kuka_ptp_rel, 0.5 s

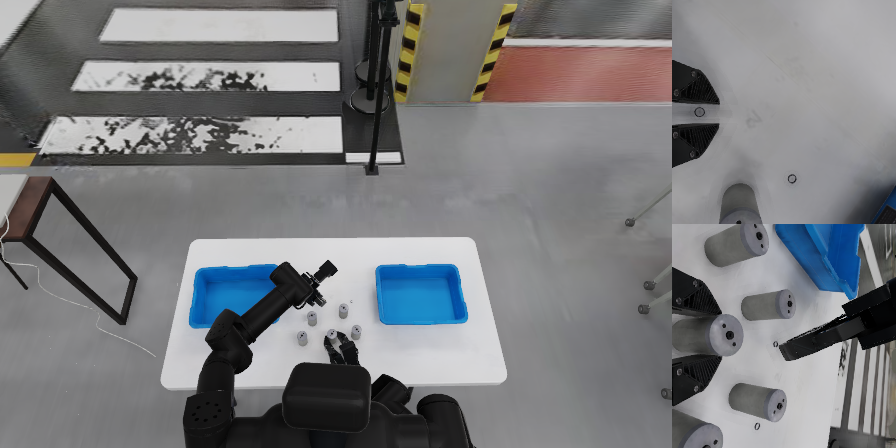R joints 10 -24 41 -104 -18 14 -19, 390 -17 39, 80 36 -47, 41 -91 0, 35. L joints -53 11 -62 -64 32 66 -16, 539 28 33, 22 -26 -94, -76 -65 0, 19. Camera -91 -1 1458, 56 -2 -83, -1 -100 1

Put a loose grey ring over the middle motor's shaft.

R: GRIP(27.2)
L: PTP_REL {A1 0.13, A2 -0.87, A3 -0.92, A4 3.25, A5 -0.85, A6 -2.70, A7 -0.94}
L: GRIP(20.1)
